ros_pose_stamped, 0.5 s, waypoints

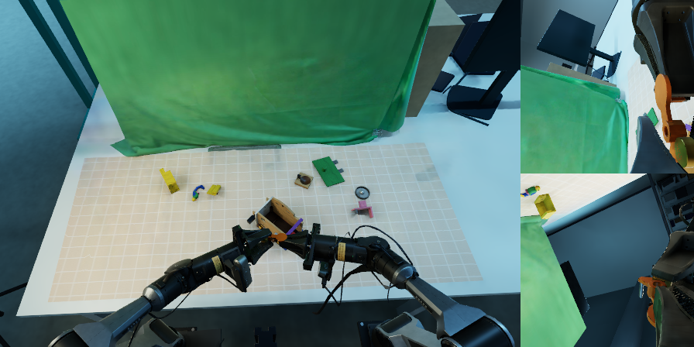R 199 -21 249, 25 95 -20, -88 31 37, 6. L 205 25 258, 45 -89 -11, -40 -9 -91, 32. Camera -112 33 1027, 56 0 -83, -2 -100 -2
right_pose: {position: {x: 0.1994, y: -0.0210, z: 0.2492}, orientation: {x: -0.347, y: 0.694, z: 0.475, w: 0.415}}
right_gripper: {position: 0.0057}
left_pose: {position: {x: 0.2051, y: 0.0249, z: 0.2578}, orientation: {x: -0.316, y: 0.673, z: -0.668, w: 0.017}}
left_gripper: {position: 0.0319}

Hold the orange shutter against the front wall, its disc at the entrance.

right_pose: {position: {x: 0.2230, y: -0.0309, z: 0.2556}, orientation: {x: -0.291, y: 0.716, z: 0.468, w: 0.428}}
right_gripper: {position: 0.0000}
left_pose: {position: {x: 0.2135, y: 0.0299, z: 0.2799}, orientation: {x: -0.383, y: 0.664, z: -0.640, w: 0.044}}
left_gripper: {position: 0.0323}
